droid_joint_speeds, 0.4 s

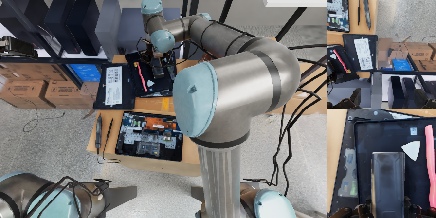R joints 108 -50 77 -117 -90 5, 647 41 53, 0 0 -100, -22 97 0, 52. L joints 73 -127 112 -103 -81 -16, 375 372 420, 48 2 -88, -1 100 2, 88. Camera 76 0 759, 40 0 -92, 0 -100 0

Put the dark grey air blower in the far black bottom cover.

[0.00, 0.02, 0.01, -0.04, 0.00, 0.02, 0.24, 0.00, 0.00, 0.00, 0.00, 0.00, 0.00, 0.00]
